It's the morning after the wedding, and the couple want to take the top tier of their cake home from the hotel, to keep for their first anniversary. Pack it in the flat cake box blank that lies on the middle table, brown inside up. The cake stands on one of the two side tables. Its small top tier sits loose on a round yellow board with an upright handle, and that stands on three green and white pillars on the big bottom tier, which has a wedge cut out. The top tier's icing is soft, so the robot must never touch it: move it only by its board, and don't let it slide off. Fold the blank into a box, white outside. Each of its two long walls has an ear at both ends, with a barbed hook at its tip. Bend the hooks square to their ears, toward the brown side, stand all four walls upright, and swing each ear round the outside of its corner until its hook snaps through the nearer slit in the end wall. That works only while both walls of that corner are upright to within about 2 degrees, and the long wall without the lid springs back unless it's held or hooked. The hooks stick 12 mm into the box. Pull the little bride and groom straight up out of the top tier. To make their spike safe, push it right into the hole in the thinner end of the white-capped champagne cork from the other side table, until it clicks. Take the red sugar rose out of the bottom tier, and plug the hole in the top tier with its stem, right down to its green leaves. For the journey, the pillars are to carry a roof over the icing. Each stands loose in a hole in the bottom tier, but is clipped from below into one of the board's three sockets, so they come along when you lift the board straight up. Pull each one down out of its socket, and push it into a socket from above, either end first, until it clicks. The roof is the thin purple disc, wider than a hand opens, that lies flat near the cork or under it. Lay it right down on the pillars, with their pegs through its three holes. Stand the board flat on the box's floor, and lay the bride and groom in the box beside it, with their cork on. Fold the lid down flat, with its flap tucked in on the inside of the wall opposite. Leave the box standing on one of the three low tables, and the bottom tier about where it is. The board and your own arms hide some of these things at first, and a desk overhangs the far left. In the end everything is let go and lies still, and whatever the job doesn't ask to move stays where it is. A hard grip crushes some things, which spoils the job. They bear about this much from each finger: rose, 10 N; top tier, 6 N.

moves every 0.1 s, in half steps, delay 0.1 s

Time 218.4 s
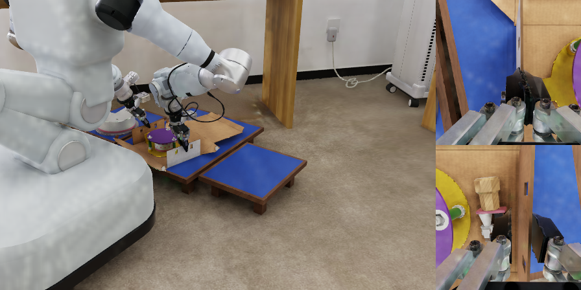C527 R471708633517598515566500425013e512601554 L432702679541585533565499424002e318602670

R500504490498500501488
R498504494498498501493e504492502
R497502495e505494504 L497502502
R500502493 L497502502
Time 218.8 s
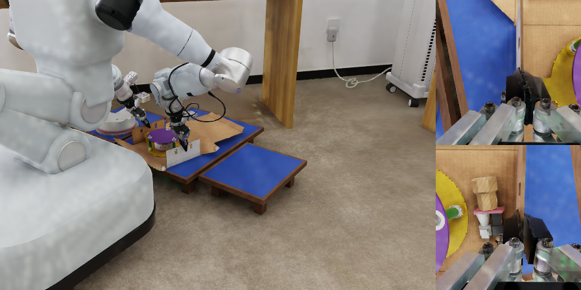C527 R472708633516598515567500426003e513600554 L432702679541585533565499424002e318602670

R500502493 L497502502
R498502494 L497502502
R498502494
R499502496 L497502502
R499502496 L497502502
R499502496 L497502502
R499502496 L497502502
R499502496 L497502502
R500502497 L497502502
L497502502
L497502502
L497502502
L497502502
L497502502
R500502497500500500525 L497502502
R500502497500500500525 L497502502
R501498504503500500520 L497502502
